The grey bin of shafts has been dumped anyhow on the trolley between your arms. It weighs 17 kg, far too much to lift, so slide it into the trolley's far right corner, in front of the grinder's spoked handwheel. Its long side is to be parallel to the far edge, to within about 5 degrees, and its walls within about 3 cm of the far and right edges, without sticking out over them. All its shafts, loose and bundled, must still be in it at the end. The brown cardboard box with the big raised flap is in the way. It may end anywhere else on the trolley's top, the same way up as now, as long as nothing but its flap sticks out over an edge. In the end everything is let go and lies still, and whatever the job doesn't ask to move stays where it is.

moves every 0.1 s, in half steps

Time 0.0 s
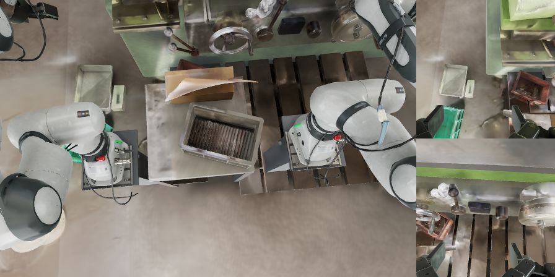C577 R612671409495589545599499513088e617620259 L372670388498588547600498508089e406618241

R474504488498496500464
R448506476496490501464
R396512453494480499468
R355516429490474500479
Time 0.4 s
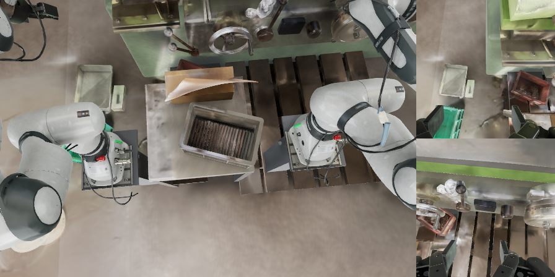C577 R607672407494590543598498518064e618620259 L372670388498588547600498508089e406618241

R331516413490470500489
R324518406490468498500
R327520403490466498500
R329522405488464498500
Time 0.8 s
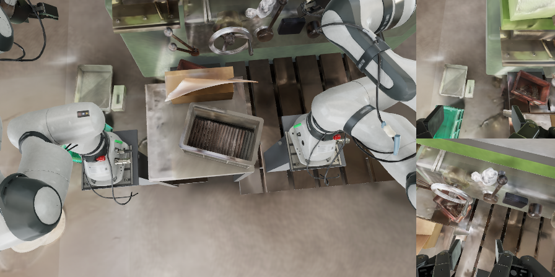C577 R578675395488592536593498537052e629623259 L372670388498588547600498508089e406618241

R332526407487464496500
R332528409485462494500
R330532411483460493500
R325530418482458491500
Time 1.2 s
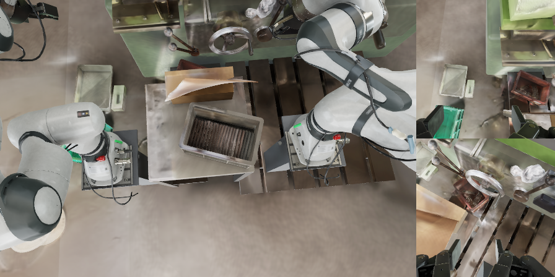C577 R554680380484595528583498556052e636619266 L372670388498588547600498508089e406618241

R320530423482454491500
R315532427482452489500
R313538428482448487500
R311544428479442483500
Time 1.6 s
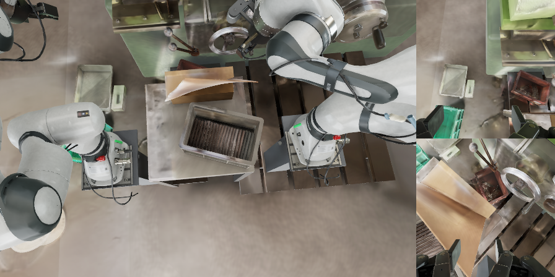C577 R529685368484597518567497574052e632606281 L372670388498588547600498508089e406618241

R311552428479432481500
R309560430478426477500
R327564440480422475500
R347566451484422474500
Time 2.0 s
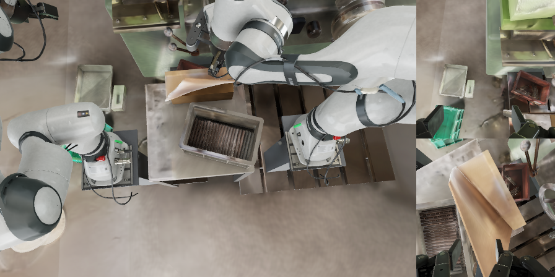C577 R509692358490599507540498591052e617595298 L372670388498588547600498508089e406618241

R382560470488430476500
R412550481491440479500
R446530492494460485500
R469510499496476490500
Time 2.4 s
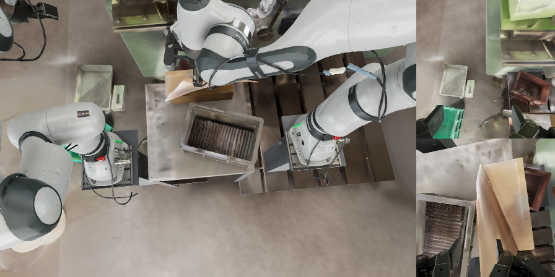C577 R494701353499600500511500599052e600591314 L372670388498588547600498508089e406618241

R488494500499488494500
R498486500501492496500
R502486502501494496500
R504488501501496496500
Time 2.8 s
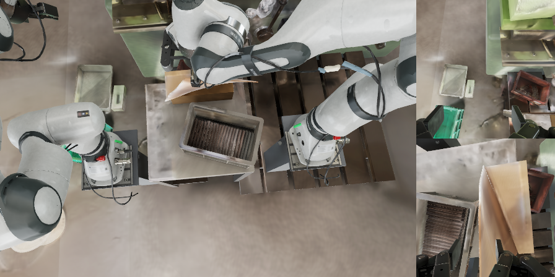C577 R492702353500600499506501600052e598592317 L372670388498588547600498508089e406618241

R504490501
R502494502
hold
hold
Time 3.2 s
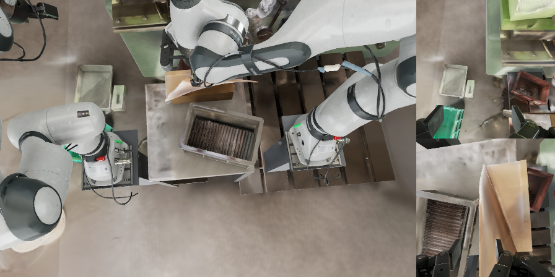C577 R492701353501600499506501600052e598592317 L372670388498588547600498508089e406618241

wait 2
R500518500
R502536500
R500558502
R497576505
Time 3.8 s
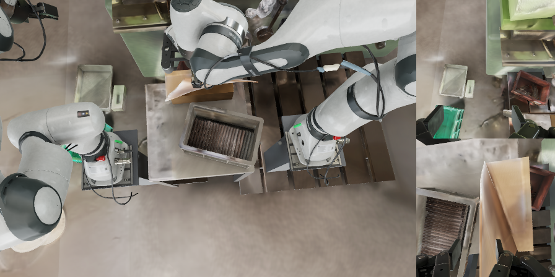C577 R493703353503600499505501600052e597592317 L372670388498588547600498508089e406618241

R489576522
R481572535
R476550552501504506487
R471532561501506506487
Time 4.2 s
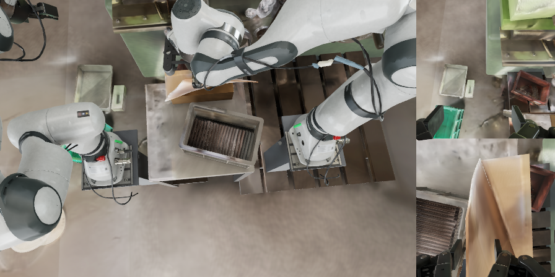C577 R493712356503600499504501600049e593592322 L372670388498588547600498508089e406618241

R470516555501506506468
R469506549501504506478
R473504535501502504462
R481506521501502504473
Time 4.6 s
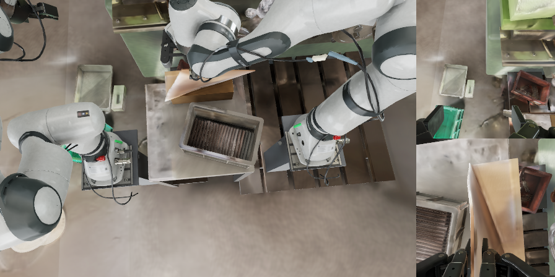C577 R490713363502600499505500600012e590593326 L372670388498588547600498508089e406618241

R486508512501502504483
R491508509500502502492
R491508509501502504492
R491508509501502504492
R491508509
R491508509
R491508509
R491508509
R491490509
R491472509
R477464506
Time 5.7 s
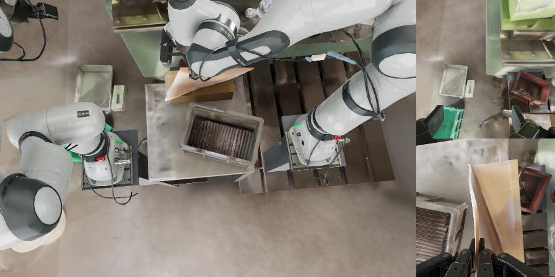C577 R490713363502600499505501600008e589593327 L372670388498588547600498508089e406618241

R462454500500498502492
R436454492500496502492
R412456483502492502492
R387460475502490502492
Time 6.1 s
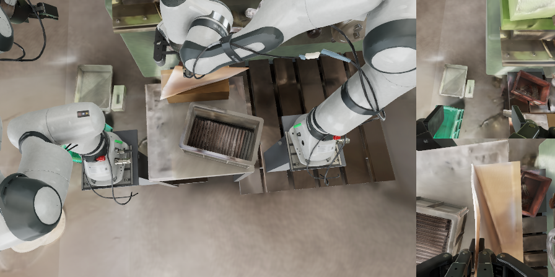C577 R483712363502600499502501600007e585595330 L372670388498588547600498508089e406618241

R368464468502490502492
R357466467500492502493
R352466470500494502493
R351466477
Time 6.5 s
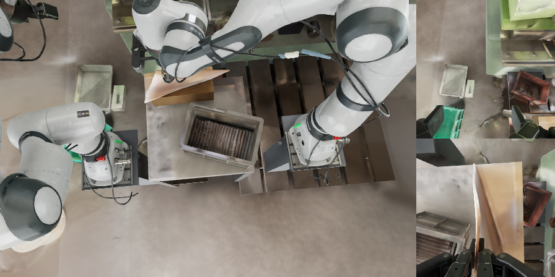C577 R466712360501600500497500600007e574600338 L372670388498588547600498508089e406618241

R349466481
R354464484500508500493
R356464488500516500493
R373464493500528500493
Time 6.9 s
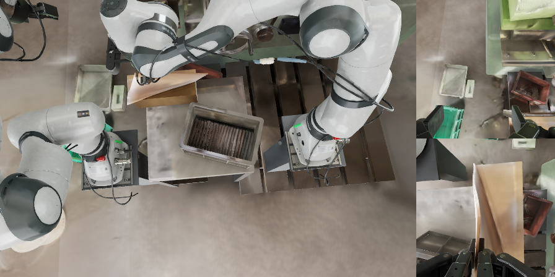C577 R447712358501600499501501600007e561610344 L372670388498588547600498508089e406618241

R388464495502536500493
R413464497502544500493
R431462499502550500493
R448462502504552499493
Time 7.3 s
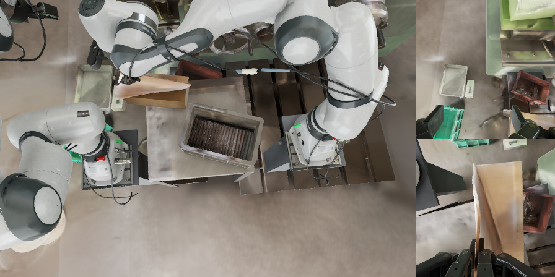C577 R436712358501600498522502598007e552619345 L372670388498588547600498508089e406618241

R460460504504554499493
R470462505504554499493
R477464506502556498493
R484464504502556498493
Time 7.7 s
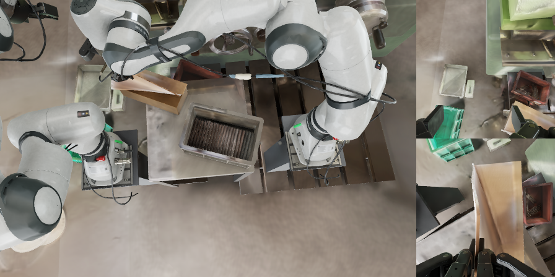C577 R431712360500600499546500589007e548623345 L372670388498588547600498508089e406618241

R486466500500556498493
R487466494498556498493
R488466488498558498493
R487466480496558499493
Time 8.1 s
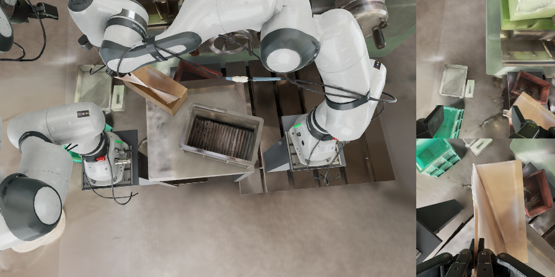C577 R428712364500600501568499573007e546626344 L372670388498588547600498508089e406618241

R488466476496558499493
R491466467494558499493
R494466460494558499493
R500466449494558499493
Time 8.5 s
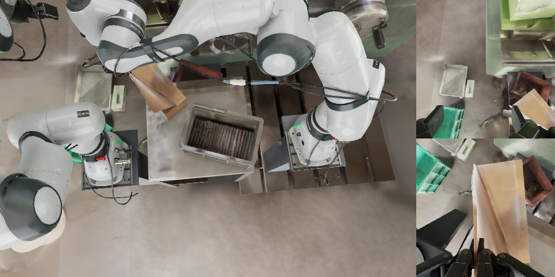C577 R427713365500600502586499552007e544627343 L372670388498588547600498508089e406618241

R505466443494558499493
R514466433494556501493
R521464428494556501493
R534464420494554501493
